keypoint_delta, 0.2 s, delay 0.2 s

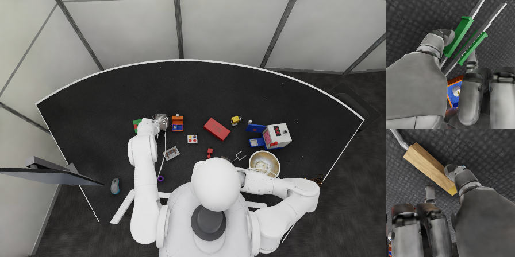R 191 1261 281, 36 90 25, 56 0 -83, 32, tips -53 -76 197, -50 -116 196, -28 -79 95, -8 -80 88, 11 -86 81. L -231 1251 579, -37 80 48, 79 0 61, 28, tips -49 81 190, -49 120 192, -26 85 90, -5 87 85, 13 92 75. Camera 1293, 0 92 40, 100 0 0

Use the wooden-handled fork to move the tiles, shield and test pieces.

R506513504496500504501500496i500500500m500500500 L500500500497500497504500503i500500500
